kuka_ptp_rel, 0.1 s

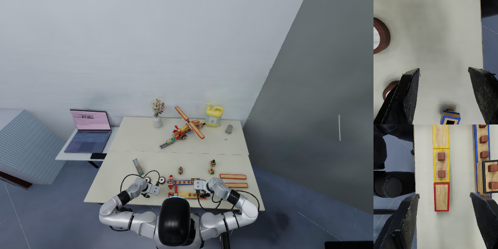R joints -72 -93 51 -43 59 51 52, 189 -115 151, 0 44 -90, 100 -2 -1, 51. L joints -52 98 -60 -34 -16 24 -61, 197 207 74, 1 -14 -99, -98 21 -4, 51. Camera -57 -44 1066, 65 2 -76, 3 -100 -1

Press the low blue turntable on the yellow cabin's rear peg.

R: GRIP(51.7)
L: PTP_REL {A1 0.70, A2 0.82, A3 -0.76, A4 1.46, A5 3.32, A6 -2.38, A7 0.20}
